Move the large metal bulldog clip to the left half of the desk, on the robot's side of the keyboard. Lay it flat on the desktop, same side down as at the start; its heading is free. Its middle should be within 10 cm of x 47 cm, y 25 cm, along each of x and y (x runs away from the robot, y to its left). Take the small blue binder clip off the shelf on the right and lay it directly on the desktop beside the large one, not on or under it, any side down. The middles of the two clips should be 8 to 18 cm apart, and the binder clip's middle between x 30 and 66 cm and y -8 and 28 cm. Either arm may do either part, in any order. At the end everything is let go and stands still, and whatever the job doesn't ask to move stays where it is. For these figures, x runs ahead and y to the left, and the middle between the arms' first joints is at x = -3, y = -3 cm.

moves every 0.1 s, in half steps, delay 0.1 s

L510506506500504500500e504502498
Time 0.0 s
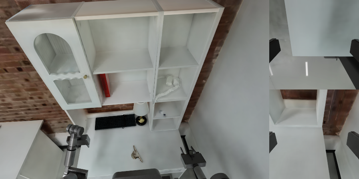C546 R598791366491537592600500509080e623764217 L387790367501600500600499509080e385767309

L545524521504518498500e515506497
L586548535509534496500e528516491
L629570541511546493500e543522485
L666584539512556491500e554524482
L698588528515564490500e561524477
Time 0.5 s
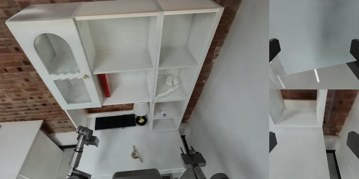C546 R598791366491537592600500509080e623764217 L407802376505600507598497480080e391770306

L723586512519568488500e566524473
L737578492521568484500e568524470
L736564473521566484500e566520469
L719546459519560483500e562514471
L690528454519548483500e553512475
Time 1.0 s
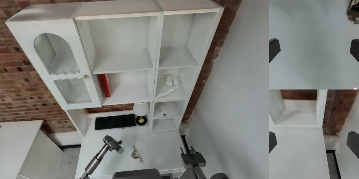C546 R598791366491537592600500509080e623764217 L465823377524595518566497425080e407776299

L647516457514536487500e540508479
L588506470507522492500e527502490
L536498489503508495500e511500497
L513496498
L505496498
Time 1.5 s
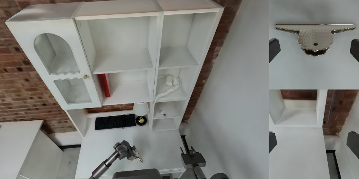C546 R598791366491537592600500509080e623764217 L490827370536591519547500412080e415778295

L505494498
L506494501
L506496501
L503498499
hold
L503512502e502500501
L504536505500498500500e502502497
L501542503e500502496
L499524497e499502497
L498506499
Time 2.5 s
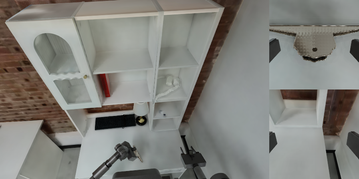C546 R598791366491537592600500509080e623764217 L492832370536591520548500412080e415778294

hold
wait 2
L498512499
L496524500
L494526499497498501500e481496512
L500524500e481494517
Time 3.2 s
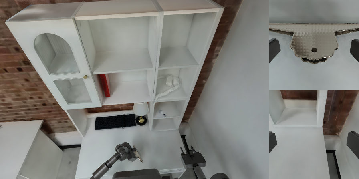C546 R598791366491537592600500509080e623764217 L492835370536591520548500412080e414778294

L502526505
L502518504
L505516503
L507518504
L505512503e496496511
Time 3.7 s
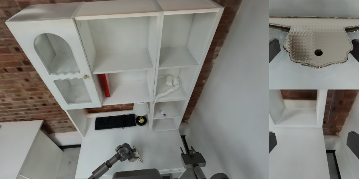C546 R598791366491537592600500509080e623764217 L492841371535591519549500413080e412777296

L503506502e493494512
L501504503502502501460
L499502502500500500460
L500500500500500500460
L500500500500500500460
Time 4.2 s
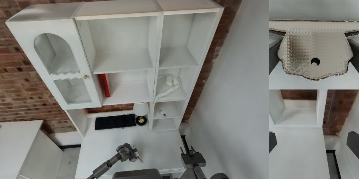C546 R598791366491537592600500509080e623764217 L493842371536591520548500413065e412777297

L500500500500500500460
L499476502
L498456499
L481426505
L462404511
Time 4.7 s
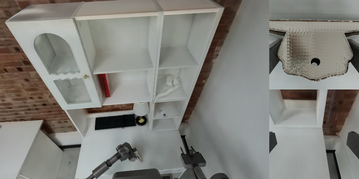C546 R598791366491537592600500509080e623764217 L492836371535592519548500412065e412777298

L475440511
L496484507
hold
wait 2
L475510507497500501490e487500499
L414538522496502502490e454504492
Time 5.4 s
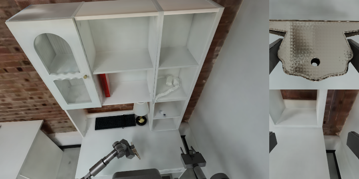C546 R598791366491537592600500509080e623764217 L488826372536591519548500412065e407776300

L340562538496502502490e417506480
L287566547e394504472
L271552547500494500490e391498470
L295532540504494500490e406492472
L363516523503496502490e439492482
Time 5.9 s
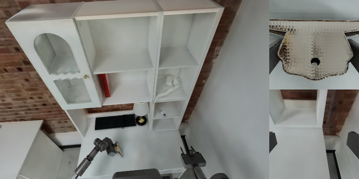C546 R598791366491537592600500509080e623764217 L443839382536592518546499411065e388776296

L442506509e474496492
L489500503
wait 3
L500502500
L498504499
L500504500
L500506500
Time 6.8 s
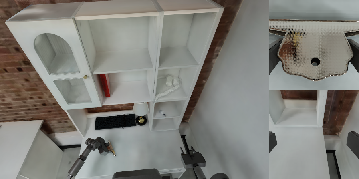C546 R598791366491537592600500509080e623764217 L430841385535592519548500412065e381775293

L501506498
L499506497501500498490
L500504500
L498504499
L500504500
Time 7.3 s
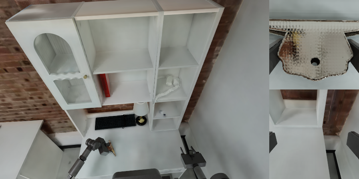C546 R598791366491537592600500509080e623764217 L431842385536591520548500412065e381775293

L500504500
L501504498
L500504500
L500500500
L500500500
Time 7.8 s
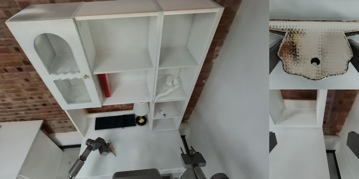C546 R598791366491537592600500509080e623764217 L431842385536591520548500412065e381775293

hold
hold
L500500500500500500516
L500500500500500500516
L500502500500500500509
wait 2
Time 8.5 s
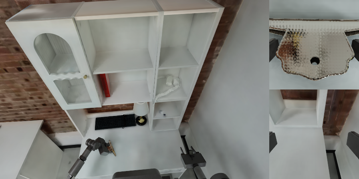C546 R598791366491537592600500509080e623764217 L431842385536591520548500412081e380775293

hold
L491478495
L484456491
L482432492
L481416494
L472410496
L465406501
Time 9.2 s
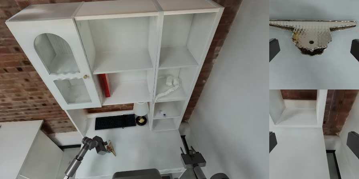C546 R598791366491537592600500509080e623764217 L427828382536591519548499412081e376774293

L457414503
L452420503
L470454504
L490486506
hold
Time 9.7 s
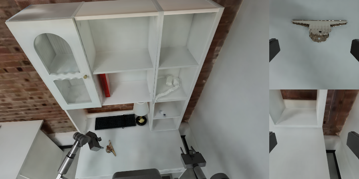C546 R598791366491537592600500509080e622764217 L419809382536591520548500412081e369769296

hold
R500502504e497504505
R498512520497500498500e492518523
R496520539494502499500e483536546
R493520561493502501500e474550570
R487522580491502500500e465560593
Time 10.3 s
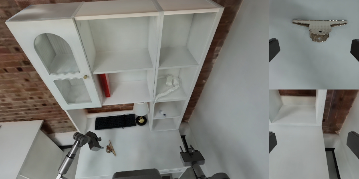C546 R598795371493541591600499509080e620769225 L418809382536591520548500412081e369769296

R480518597489502499500e459562617
R471508608488502500500e452560636
R464496615487502502500e448550652
R455480619486500504500e445536666
R447462622487498502500e442520674
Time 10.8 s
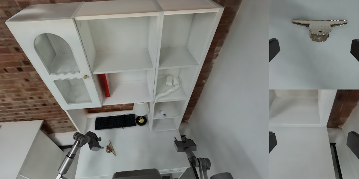C546 R592801396495555584600499507080e609783257 L418809382536591520548500412081e369769296

R443444617486496501500e442500679
R438430605485494503500e444482675
R437414595487494502500e447466663
R438408580488494500500e450454649
R442404566491494500500e455446631
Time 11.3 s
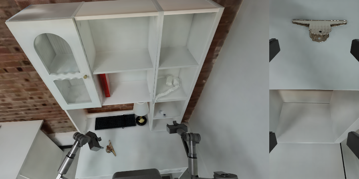C546 R578788421491568572599501511080e595781299 L418809382536591520548500412081e369769296

R451408550492494498500e461444609
R460420537494496499500e469450586
R470438524496498500500e477460561
R483460513e486476536
R492482507e495490513
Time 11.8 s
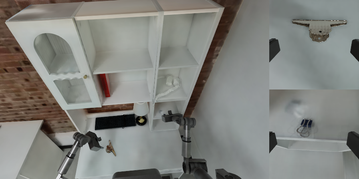C546 R568770431490574567599500515080e586769323 L418809382536591520548500412081e369769296

R496496502
hold
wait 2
R497512510500506500500e497500501
R491540532499520502500e484498500
R482558543498528499500e475496500
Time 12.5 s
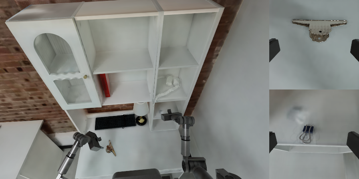C546 R567771433493574567600501509080e585768325 L418809382536591520548500412081e369769296

R480548530499520497500e479496500
R486520513e491498500
R495504502
hold
hold
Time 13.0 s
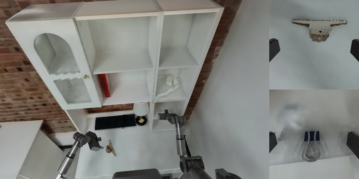C546 R564779438501574567600500498080e582767324 L418809382536591520548500412081e369769296

hold
R501500503500500500460
R500502504500500500460
R501502503502500501476
R500504500500500500492
R500506500
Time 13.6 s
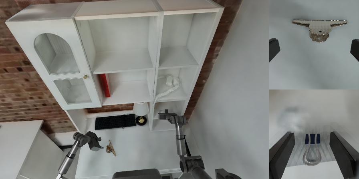C546 R564779439501574568600500498039e582767324 L418809382536591520548500412081e369769296

hold
R502502501
R500504500
R500504500
R500504500
R500504500
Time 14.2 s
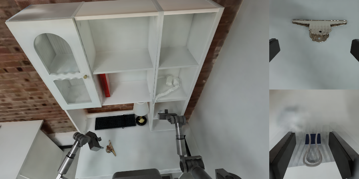C546 R564779439501574567600500498037e582767324 L418809382536591520548500412081e369769296

R500504500
hold
R500504500
R502504501
R502504501
R500504500
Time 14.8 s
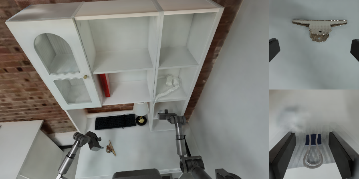C546 R564780440501574568600500498037e582768324 L418809382536591520548500412081e369769296

R500504500
R500500500
hold
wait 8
R500502500500500500475
R500502500500500500475
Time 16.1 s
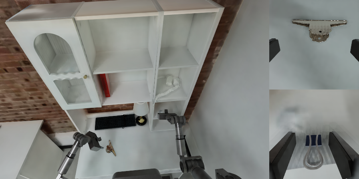C546 R564780440501573568600500498029e582768324 L418809382536591520548500412081e369769296

R501488498500500500492
R501476494500500500495
R503458463502500501495
R505444434502500501495
R507438428502500501505
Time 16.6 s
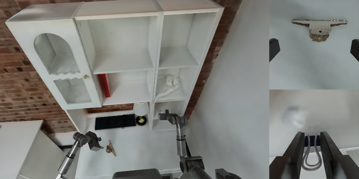C546 R565774434501574568600501497017e582768324 L418809382536591520548500412081e369769296

R505440427
R505440427
R506440425
R502464460
R501488494
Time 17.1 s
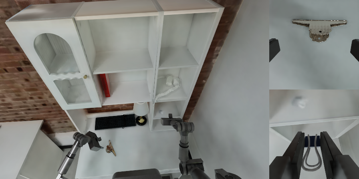C546 R566760414501574567600501498017e581769321 L418809382536591520548500412081e369769296

hold
hold
R492504502499498497500e498500499
R472518512499492497500e492502493
R444538521499484497500e486506485
R417560524498478496500e478508478
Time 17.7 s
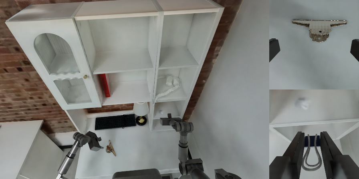C546 R563761416499573568600500501017e579769320 L418809382536591520548500412081e369769296

R390582523497472494500e473510471
R367602516496468495500e469512466
R348618504495466497500e466512462
R336630485497464498500e465510457
R326638466497462498500e462510453
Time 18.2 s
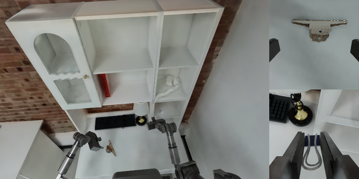C546 R529786421484574565596496529017e572772312 L418809382536591520548500412081e369769296

R326642445496464500500e462508453
R333638426496466502500e462506453
R344634411496468502500e465504452
R360624402497472505500e467502456
R378608399497476505500e471502458
